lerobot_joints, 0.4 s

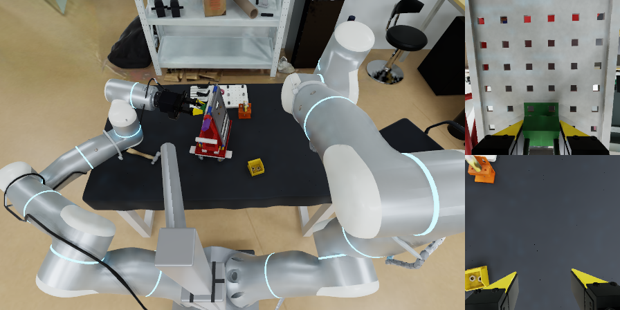R joints 102 -51 -93 126 10 37 -12, 519 -329 251, 17 3 -99, 19 -98 0, 48. L joints 59 -65 -61 104 18 35 -88, 593 77 219, -18 -98 -6, 98 -18 1, 30. Camera -115 -42 965, 55 -1 -84, 1 -100 2
{"right_j1.pos": 101.9, "right_j2.pos": -50.7, "right_j3.pos": -93.4, "right_j4.pos": 126.3, "right_j5.pos": 9.8, "right_j6.pos": 36.9, "right_j7.pos": -11.8, "right_grip.pos": 56, "left_j1.pos": 59.1, "left_j2.pos": -64.9, "left_j3.pos": -61.0, "left_j4.pos": 104.4, "left_j5.pos": 18.1, "left_j6.pos": 34.8, "left_j7.pos": -88.3, "left_grip.pos": 35}

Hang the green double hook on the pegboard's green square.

{"right_j1.pos": 101.9, "right_j2.pos": -50.7, "right_j3.pos": -93.4, "right_j4.pos": 126.3, "right_j5.pos": 9.8, "right_j6.pos": 36.9, "right_j7.pos": -11.8, "right_grip.pos": 57, "left_j1.pos": 56.8, "left_j2.pos": -61.0, "left_j3.pos": -59.9, "left_j4.pos": 104.1, "left_j5.pos": 20.5, "left_j6.pos": 34.5, "left_j7.pos": -91.7, "left_grip.pos": 0}
